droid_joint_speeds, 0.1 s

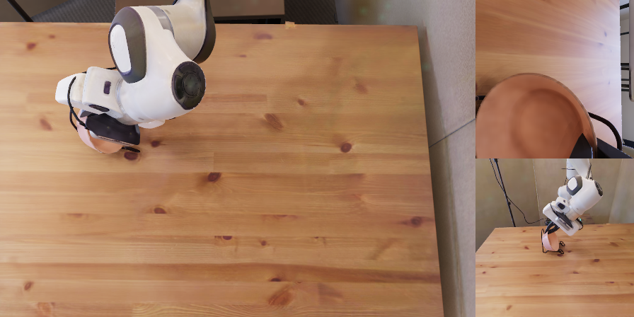R joints -6 4 0 -122 -51 111 72, 508 -217 116, -11 -71 -70, -6 -70 71, 5. Camera 815 85 954, -23 0 -97, 4 100 -1

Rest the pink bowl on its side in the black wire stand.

[-0.02, 0.04, 0.03, 0.05, 0.02, -0.06, 0.00, 0.70]
